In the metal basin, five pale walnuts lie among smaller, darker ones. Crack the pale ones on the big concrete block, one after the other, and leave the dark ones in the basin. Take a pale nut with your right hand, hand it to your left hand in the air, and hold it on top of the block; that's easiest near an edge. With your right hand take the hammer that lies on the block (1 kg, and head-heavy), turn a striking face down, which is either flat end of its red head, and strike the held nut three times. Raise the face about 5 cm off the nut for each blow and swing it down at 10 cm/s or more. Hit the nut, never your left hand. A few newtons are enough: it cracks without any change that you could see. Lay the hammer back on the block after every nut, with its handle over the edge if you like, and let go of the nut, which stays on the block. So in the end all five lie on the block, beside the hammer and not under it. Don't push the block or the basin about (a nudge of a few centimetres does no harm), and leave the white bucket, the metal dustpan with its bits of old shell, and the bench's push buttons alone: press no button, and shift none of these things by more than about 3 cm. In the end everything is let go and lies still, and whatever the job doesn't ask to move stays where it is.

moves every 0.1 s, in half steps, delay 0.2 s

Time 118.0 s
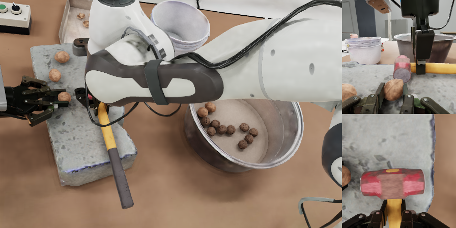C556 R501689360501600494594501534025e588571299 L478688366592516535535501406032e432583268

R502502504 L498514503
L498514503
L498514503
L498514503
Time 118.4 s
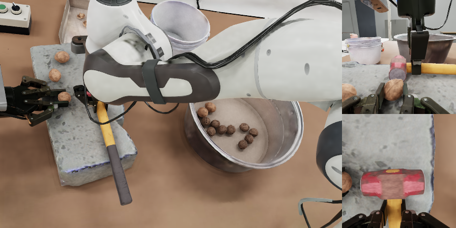C556 R500689361502600496594500534025e587572300 L478688366592516535535501406032e432583268

L498514503
L498514503
L498514503
L498514503
L498514503
L498514503
R503502500500500500522 L499506502497498505514
R503502500500500500522 L497500500497498505512
R503502500500500500522 L498500499497498505512
R503504492497500498513 L498500499498498503510
R503484478494500498500 L503492495
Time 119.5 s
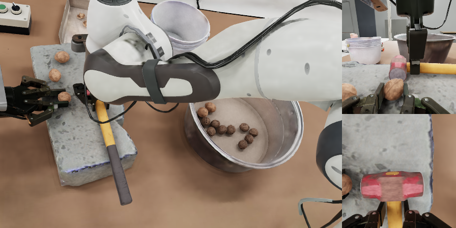C556 R500689363501600498594500534039e587572300 L478688366592516535536501407039e432583268

R503460475494498498500 L503490492
R515428479494498498500 L491472489
R530400482 L477454484
R555402487500492500500 L461432475500502497500
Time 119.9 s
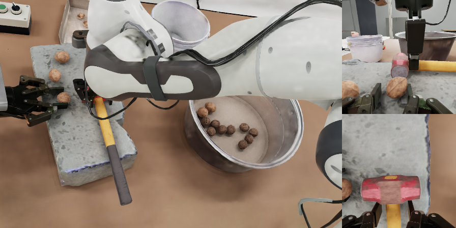C556 R500687364501600498594500534047e588571299 L477689366592517536536501407044e432583268

R578416493502486501500 L449414464
R599446494503480502500 L443408448498502489522
R615472490503476502500 L444406437498502482522
R618486488504476505500 L450418431499502480522
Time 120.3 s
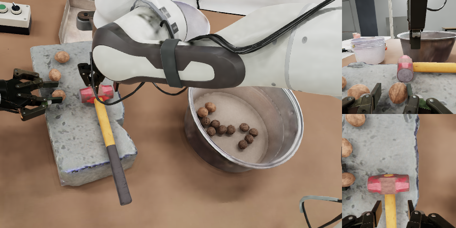C556 R504673367500600501593499536047e593566297 L473684368591518536536504407044e430580267

R617490486505474506500 L454432429502504480509e456448479
R615488485507474507500 L463442435501504481500e469462478
R615486485508474506500 L469450439501504484500
R612484486508474506500 L477458445502504487500
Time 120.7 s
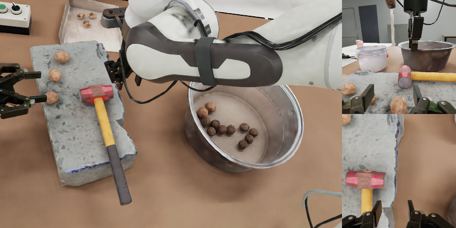C556 R518671371498600505590499544047e602560294 L465676364592511537537502407066e425575266

R612484486508474506500 L481460450501504488500
R611484485507474507500 L483460454501504488500
R610484486507474507500 L484460457501504488500e489480478
R610486486507474507500 L484460457502504490500e492482477
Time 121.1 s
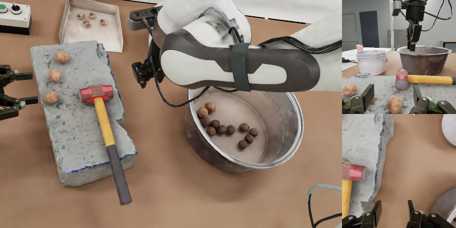C556 R532669374495599510585499553047e612555289 L462673361593507537537501407066e425574265

R608486485510474507500 L484464457501504491500
R608488485510476507500 L485470458500504493500
R606490484510476507500 L484472460500504493500
R606494484510474507500 L489476463500504493500e505494479
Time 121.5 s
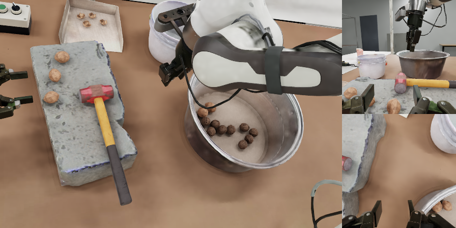C556 R546666378491599514579498562047e620552285 L460671359593504536536501407066e425574264

R605500486510474507500 L492478465500504493500e509498477
R604506485509474509500 L496482468
R599514484509476509500 L495486472
R593522482508476510500 L496486475
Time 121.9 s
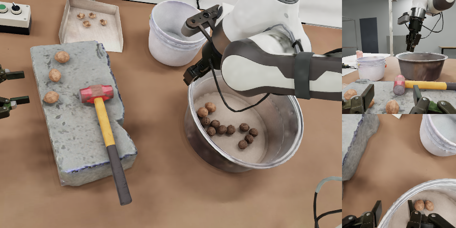C556 R560666382488597519572496569047e628551281 L459669358593502536536502407066e425574264

R587528480508476510500 L496484478e516504474
R581538478505480511500 L497486481e516504474
R577544478503484510500 L498492486
R569552478500490507500 L500498493
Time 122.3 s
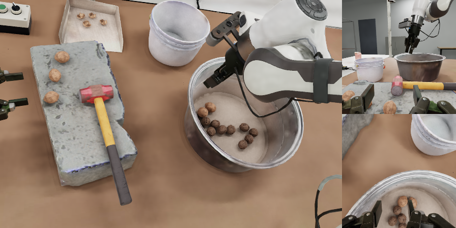C556 R575669385484596523564493576047e633550279 L458668356594500535535502406066e427575263

R565558480500494507500
R557568481498496506500 L498500503
R552578485498496506500 L498500506
R544584487 L499500504e508506496
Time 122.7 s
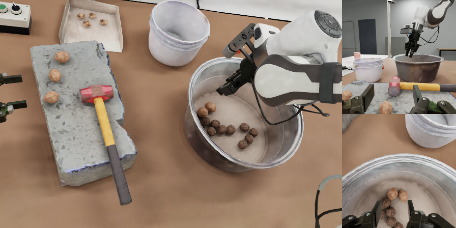C556 R586676386481595523561493579047e634550280 L458667354594500535535501406066e428575260

R534582487 Le508508496
R524572487
R513552485
R508542486
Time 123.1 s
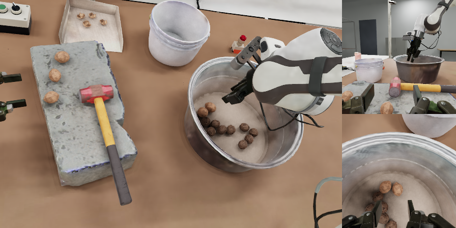C556 R594686386479595523561494579047e631551284 L458667354594500535535500406066e429576260

R505534486
R505532489 L504498501
R507530490 L503498502
R506528492
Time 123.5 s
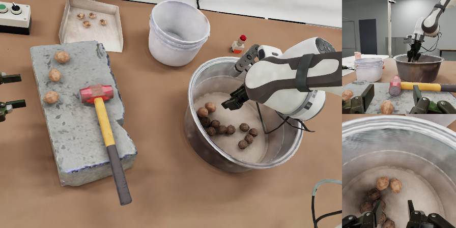C556 R596692386480595523560494579047e626552288 L458667354594500535535500406066e429576260

R503528492
R501528491
R500528490
R498522489
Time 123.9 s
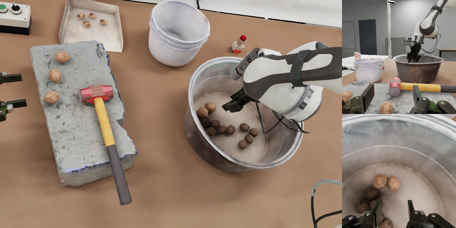C556 R597694386480595523560494579047e624553290 L458667354594500535535500406066e429576260

R495516489
R495512489
R494508488
R495508487
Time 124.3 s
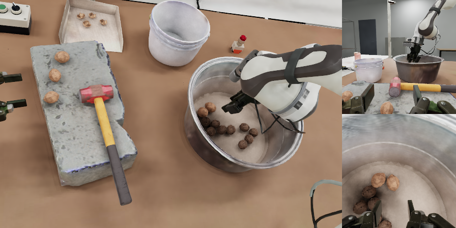C556 R598696386480595522560494580047e622554292 L458667354594500535535500406066e429576260

R495508487
R496508488
R500506490
R503504492
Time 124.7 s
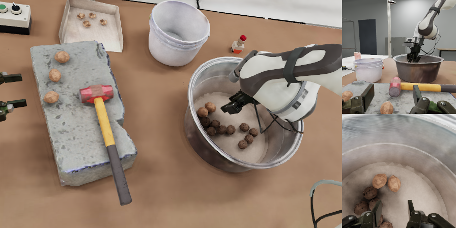C556 R597697386479595522560494580047e622554292 L458667354594500535535500406066e429576260

R505502493
R506500495
R503500495
hold
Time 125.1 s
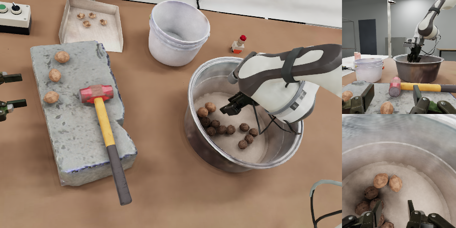C556 R597698385479595522560494580047e621554292 L458667354594500535535500406066e429576260

hold
hold
R500496500
R498496499
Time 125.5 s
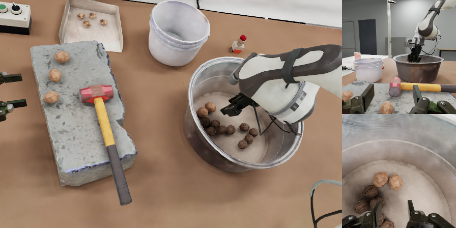C556 R597698385479595522560494580047e621554293 L458667354594500535535500406066e429576260

R498496499
R498496499
R498496499
R498496499
R494518505
R489542512
R489562519
R489578529
R493578534499500492500
R492572536499502492500
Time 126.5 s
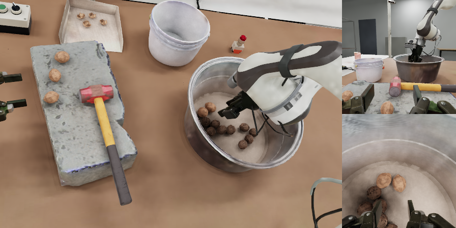C556 R595701383476594523560496580047e619555294 L458667355594500535535500406066e429576260

R494558533497502493500
R494546530
R494538525
R496532524
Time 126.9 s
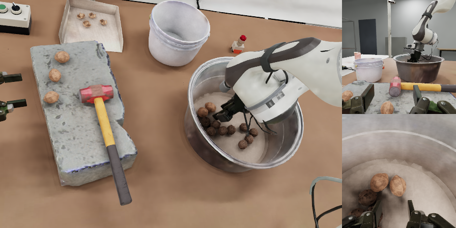C556 R595709385478595522560495580047e613559301 L458667355594500535535500406066e429576260

R488526528
R484522530
R479520530
R483520525
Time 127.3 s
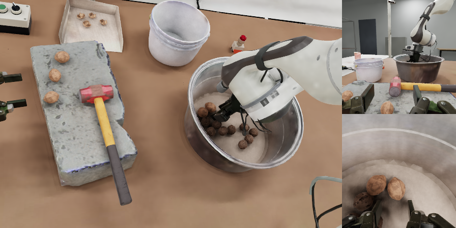C556 R594711387479595522560495580047e611561304 L458667355594500535535500406066e429576260

R483520525
R483520525
R480518525
R478520524
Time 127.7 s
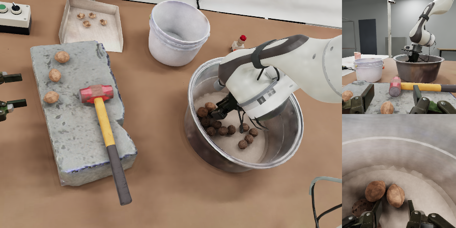C556 R592711389478595523559494580047e609562305 L458667355594500535535500406066e429576260

R482520519
R487520515
R489520512
R490520510
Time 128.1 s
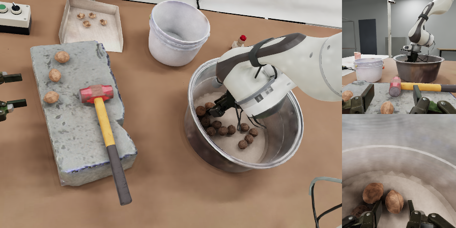C556 R590711391478595524560494580047e609562305 L458667355594500535535500406066e429576260

R490520510
R490520510
R493518510
R497514508
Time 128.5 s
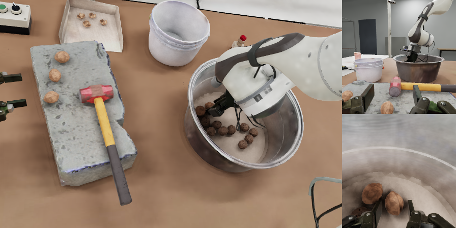C556 R590711391478595523560494580047e608563306 L458667355594500535535500406066e429576260

R501508506
R503502502
R503496500
R503494500
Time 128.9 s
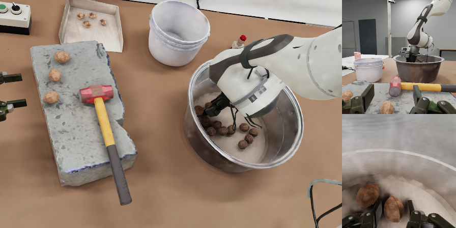C556 R589714392480595522560494580047e606565308 L458667355594500535535500406066e429576260

R501496498
R500496497
R498496496
R498496496
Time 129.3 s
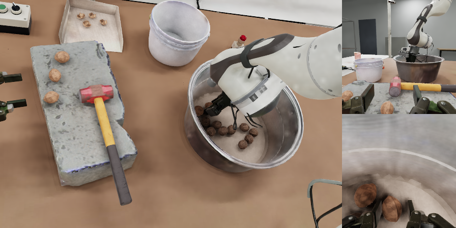C556 R589714393480595522560494579047e606565308 L458667355594500535535500406066e429576260

R498496496
R498496496
R498496496
R498496496502500501460
R500496497502500501460
R500496497502500501460
R502500497500500500470
R502500497500500500470
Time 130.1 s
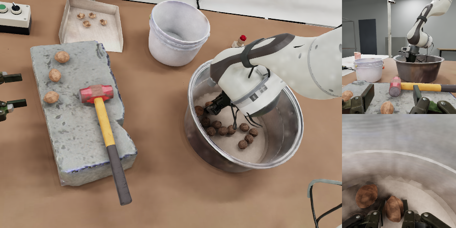C556 R589714393479595522560495580031e606565307 L458667355594500535535500406066e429576260

R502500497500500500470
R507476490
R512450486
R509422484497500505490 L517494504
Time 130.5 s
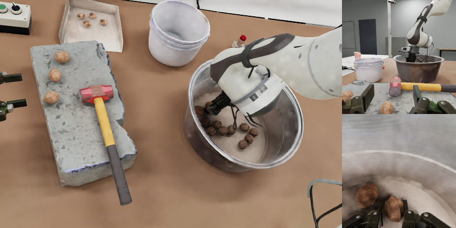C556 R589714392479595522560495580031e606564307 L458667355594500535535500406066e429576260

R504400481491502509490 L532488510
R496398478488504514490 L541484514
R486398478481504521490 L555476516
R478400480476506524490 L563472517
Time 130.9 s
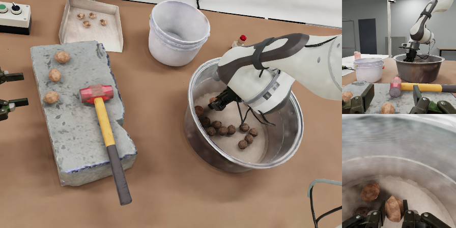C556 R590705392478595520560497580031e611560302 L460667356594501534534500406066e430576260

R479412488477506523490 L559470517
R475412497476506524490 L559470517e478472482
R471412504474506523490 L558470518e475472487
R476420510475506519490 L550472516
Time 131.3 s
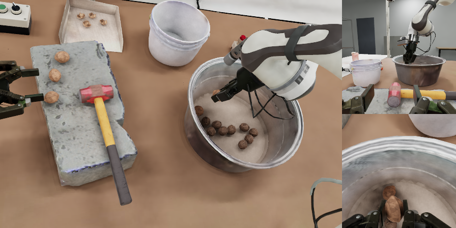C556 R586691389466594510561513578031e621554294 L468665358594502534534501406066e429575257

R470424511475506519490 L550470516
R460428509473506520490 L549474514
R446434504471506521490 L548478512
R437438502471508524490 L545482509e482482497
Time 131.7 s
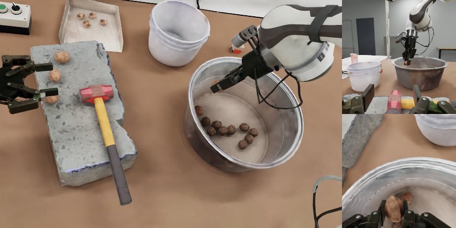C556 R580679387454589499559531575031e625553291 L475661362594501534534501406066e427573256

R426446504471510524490 L540486506e481482499
R422456504470510525490 L533484506
R416466505470508525490 L525482506
R413478505470508523490 L521484508
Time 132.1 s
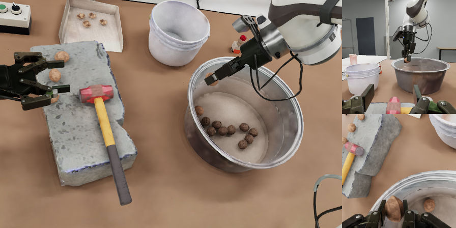C556 R570669384443581488555549568031e626553292 L481659363594502534534501406066e427572256

R411488509468508521490 L520488507
R409494507468508521490 L520490507e483486507
R408496509468508521490 L520490507e480486508
R409498507468508521490 L520488507
